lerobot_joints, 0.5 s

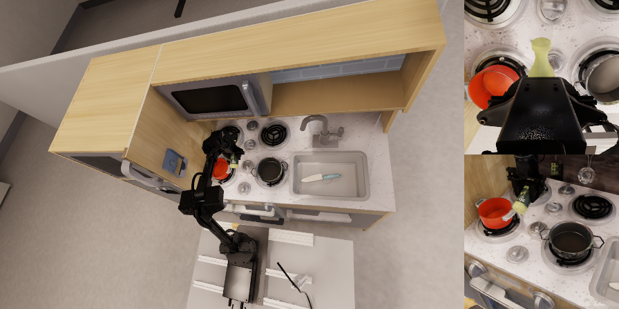R joints 13 14 11 0 65 13, 321 71 172, -2 -1 -100, -3 -100 1, 31. Camera 5 -249 940, 36 37 -86, 16 -93 -33
{"j1.pos": 12.9, "j2.pos": 13.7, "j3.pos": 11.4, "j4.pos": 0.4, "j5.pos": 64.6, "j6.pos": 13.3, "grip.pos": 56}

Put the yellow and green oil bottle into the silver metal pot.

{"j1.pos": -8.0, "j2.pos": 16.0, "j3.pos": 13.8, "j4.pos": 0.7, "j5.pos": 63.8, "j6.pos": -6.5, "grip.pos": 31}
